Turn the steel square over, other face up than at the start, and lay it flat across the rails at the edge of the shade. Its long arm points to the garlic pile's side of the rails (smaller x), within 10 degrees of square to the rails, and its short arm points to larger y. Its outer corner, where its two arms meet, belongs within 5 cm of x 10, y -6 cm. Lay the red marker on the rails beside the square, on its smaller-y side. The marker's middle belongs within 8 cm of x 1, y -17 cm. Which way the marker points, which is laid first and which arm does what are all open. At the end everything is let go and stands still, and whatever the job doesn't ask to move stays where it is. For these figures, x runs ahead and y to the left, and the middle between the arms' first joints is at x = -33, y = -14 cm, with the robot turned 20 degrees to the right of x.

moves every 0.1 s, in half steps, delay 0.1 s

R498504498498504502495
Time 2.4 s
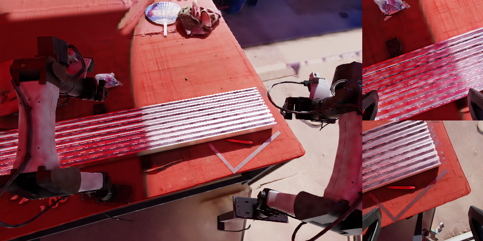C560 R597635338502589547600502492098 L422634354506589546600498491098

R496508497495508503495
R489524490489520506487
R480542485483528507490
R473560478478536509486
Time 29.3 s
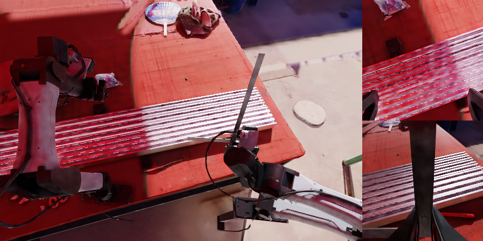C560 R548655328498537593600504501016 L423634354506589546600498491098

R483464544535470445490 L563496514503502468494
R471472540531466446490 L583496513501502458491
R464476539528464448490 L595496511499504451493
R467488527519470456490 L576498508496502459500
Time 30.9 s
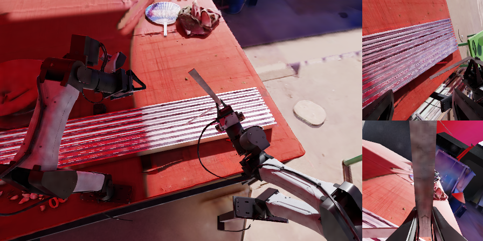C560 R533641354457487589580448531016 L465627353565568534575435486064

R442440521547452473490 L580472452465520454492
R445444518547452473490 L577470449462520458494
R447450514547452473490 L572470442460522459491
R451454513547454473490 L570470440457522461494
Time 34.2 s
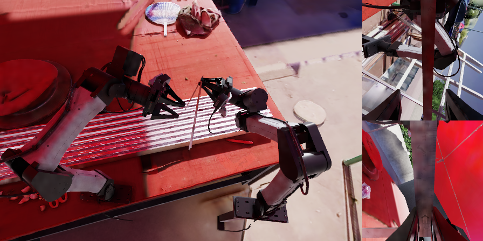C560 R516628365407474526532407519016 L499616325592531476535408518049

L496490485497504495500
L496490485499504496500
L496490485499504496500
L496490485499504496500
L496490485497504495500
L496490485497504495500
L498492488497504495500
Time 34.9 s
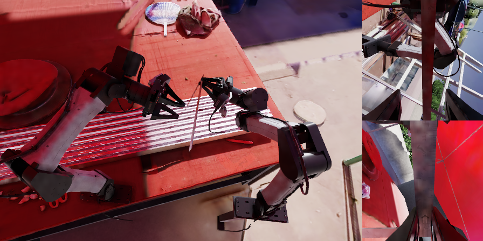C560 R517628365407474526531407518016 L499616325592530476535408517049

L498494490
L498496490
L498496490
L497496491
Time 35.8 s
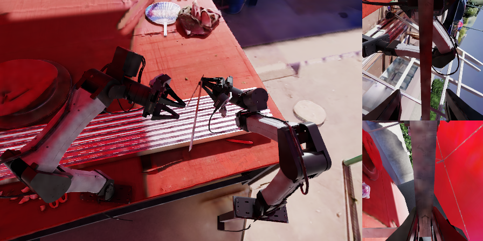C560 R517628365407474526531407518016 L500615324592529475533407517049

L540510480
L531514485493496505500
L526514490493494507500
L523512494495494505500
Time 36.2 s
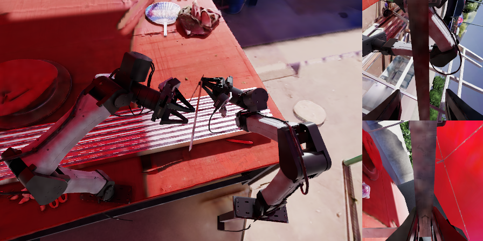C560 R517628365407474526531407518016 L507616321592528473533407515049

L523510494497496504500
L519512495495496503500
L514510498497496504500
L512510500497496504500
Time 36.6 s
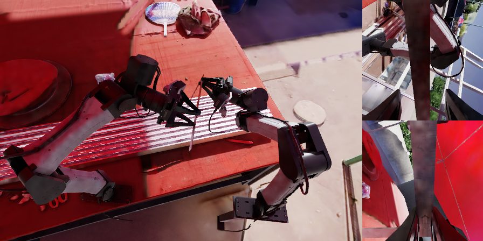C560 R517628365407474526531407518016 L510617319592528473533407515049

L514508500
L516510500
L514512500
L510514504495496503500
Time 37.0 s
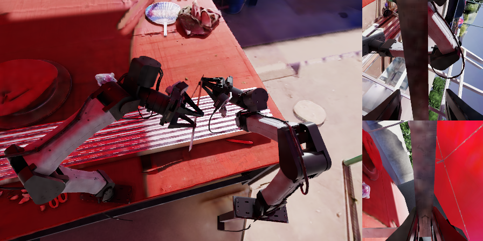C560 R517628365407474526531407518016 L512617318592528474533407515049

L507514505495496503500
L505512505497496504460
L503508505498498502460
L501508504500498502473
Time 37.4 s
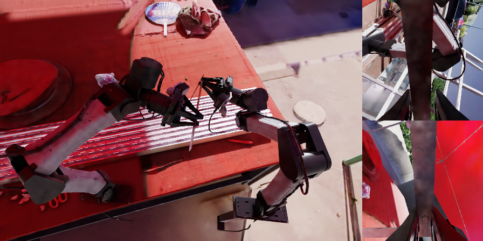C560 R517628365407474526531407518016 L513617318592529474534407517022

L501506504500498500484
L501506504500498500484
L501506504500498502484
L499504504
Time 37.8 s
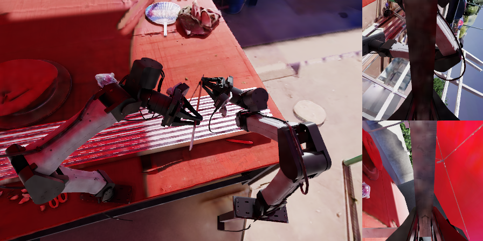C560 R517628366407474526531407518016 L513618318592529474534407517017

L501504504
L502504502
L501504504
L499504504
L501504504
L501504504
L501504504
L499504504
L499504504
L502504502
L502504502
L499504504
L499504504
L501504504
L502504502
L501504504
L501504504
L501504504
L501504504
L501504504
L499504504
L500504502
L500504502
hold
R500500500500502500539
R500500500500502500539
R508502499500500500532 L500500502
R515506494500500500506
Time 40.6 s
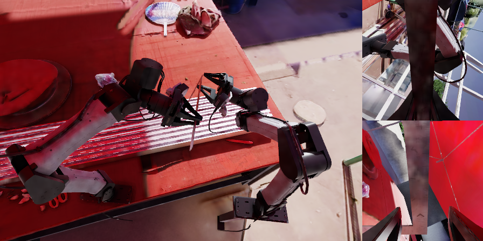C560 R517628366407473526532407518055 L513619319592530476535408518017

R526512488 L492494501
R541520486 L484490501502502502490
R560536481489498494500 L471490502504500513490
R569542472483498489500 L466480509512498516490
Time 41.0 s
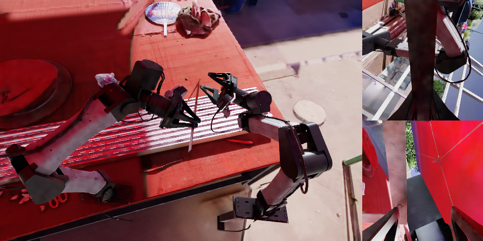C560 R521628366408472528533407514058 L511622318590535474541412523017

R551532470485496492500 L479468515521500505490
R544520462484498487500 L477480519526500512490
R544524462476500482500 L467500515522498526490
R553526462475504478500 L461514518523496532490
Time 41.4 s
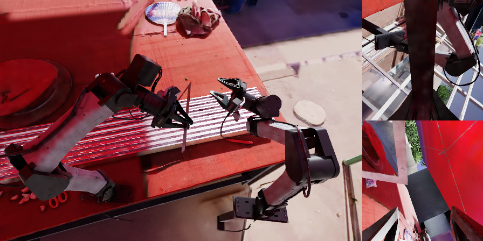C560 R531634364408480534530408525058 L505622317584548474553419524017

R549522459484504475500 L460520524527494533490
R543524458488504474500 L458532524527494537490
R541524460490504474500 L456540523526494539490
R538522463494504475500 L456550523524494540490
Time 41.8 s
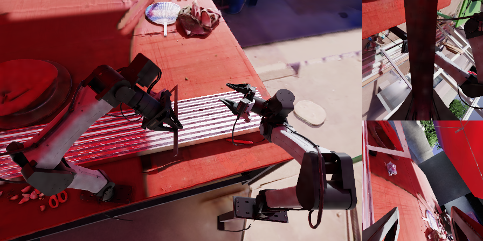C560 R539638362409496542523412542058 L498628317573565478569431523017

R537516469496502473500 L456556520522494542490
R534504475498502473500 L455564515520494544490
R534490479506502475500 L453576513515494547490
R522482487513500480500 L462558510513496536490
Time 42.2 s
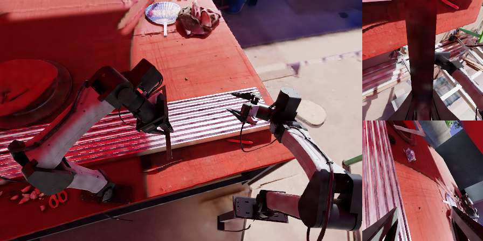C560 R546647357413520546514421560058 L490638318554583487584449521017

R522486491511502481495 L462558510511496534490
R524496490501504482495 L460566508511494536490
R524494492500504484500 L463562504509494532490
R523490494502504484500 L463562506510492530490
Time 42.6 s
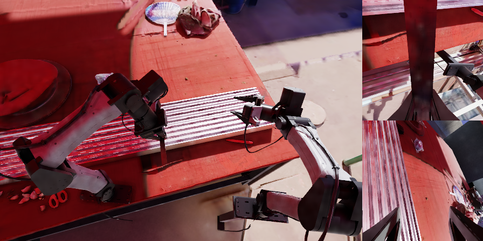C560 R550649355417531547508424564054 L484649318536593489592466520017

R523494494499504484500 L462564508511490530490
R524496492496504485500 L461562506511490530490
R523498495496504485495 L463564506511490530490
R523500495494504487495 L463568506514490528490
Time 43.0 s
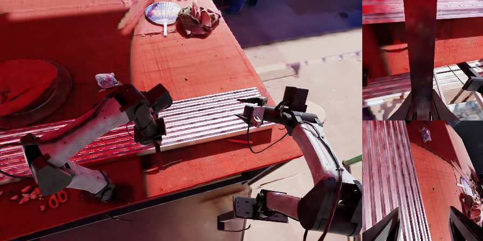C560 R553651354421540547504428569054 L480659318521597491596481522017

R523504495492506487500 L461574506512490528490
R516502500497504491500 L469548507511492520490
R516506500495504491500 L472546508510492516490
R517510497489504492500 L476558508510494512490
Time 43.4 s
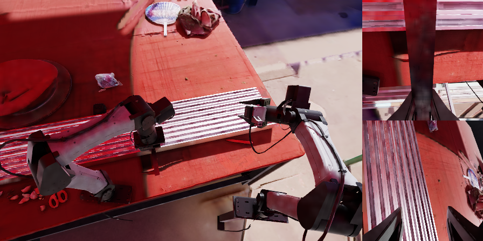C560 R557653352428550547500432573050 L474672318506600494597495524017

R521512497485506490500 L471574504508494515490
R516506502491504493500 L475550502506494511490
R516506502491504493495 L481550503507496507490
R516510499489506492495 L485562506508496503490
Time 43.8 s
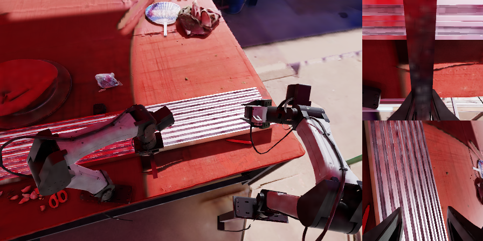C560 R559655352432558545499438578050 L471682318500600496597501525017

R519514497485506490500 L480578501504496503490
R514508498491504495500 L480552501
R518512501487506490500 L484540500
R521518495480510487500 L491538507
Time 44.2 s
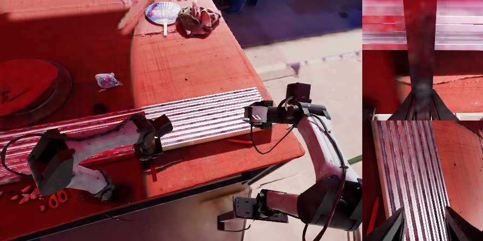C560 R562658350439566543498445583046 L470693317500600497597500525017

R525524496476512484495 L489540506
R525528496474512482495 L487540504
R525532494473514482495 L489528504
R525534494473516482500 L491518505
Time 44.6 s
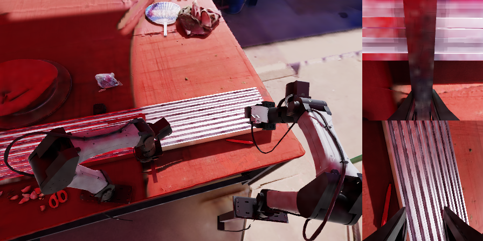C560 R567662349449578536497456590041 L469699317501600498597499526017

R521534493473516482500 L491510505
R517536495471514481500 L491510507
R517538495471516481495 L493508507501498504523
R517540495471516481495 L493506507502498502523
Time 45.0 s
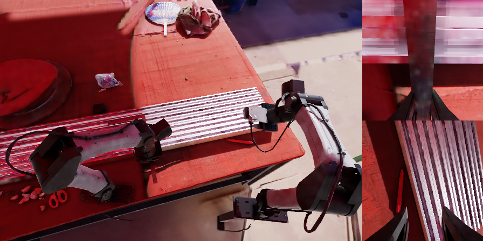C560 R572668347462589527499471596038 L469700317501600498597500526019

R517542493471518481494 L493502507502498502523
R515544492471518481500 L495500505502498502506
R515548492471518481495 L495482505502498502508
R515552492469518481500 L495466505502498502506
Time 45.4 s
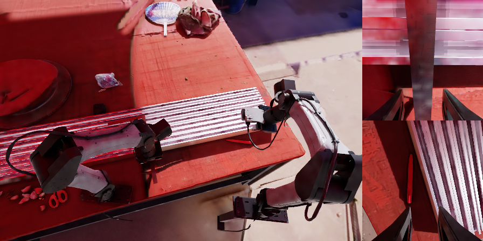C560 R576675346474595517503483599031 L469700317500600498597500526043

R511554494474516484500 L499436508
R509556495480514487500 L508412515509500493500
R503546492485510494500 L509418518512500490500
R498544490488506498500 L506428515511500492500
